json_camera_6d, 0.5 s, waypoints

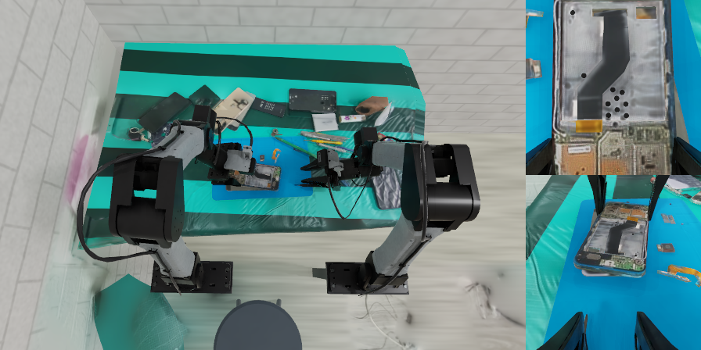R 121 -1 817, -94 13 32, -3 -95 30, 33. L -68 -9 840, 51 33 79, -16 94 -29, 73. Camera 824, 1 -30 -95
{"right": {"position": [0.121, -0.001, 0.817], "rotation": [-0.343, -0.274, -0.898, -0.032, -0.953, 0.302], "gripper": 0.033}, "left": {"position": [-0.068, -0.009, 0.840], "rotation": [0.842, -0.018, -0.539, -0.164, 0.943, -0.289], "gripper": 0.073}}

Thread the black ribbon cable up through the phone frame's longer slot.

{"right": {"position": [0.121, -0.001, 0.817], "rotation": [-0.341, -0.275, -0.899, -0.031, -0.952, 0.303], "gripper": 0.034}, "left": {"position": [-0.069, -0.007, 0.840], "rotation": [0.867, -0.080, -0.491, -0.070, 0.958, -0.279], "gripper": 0.060}}
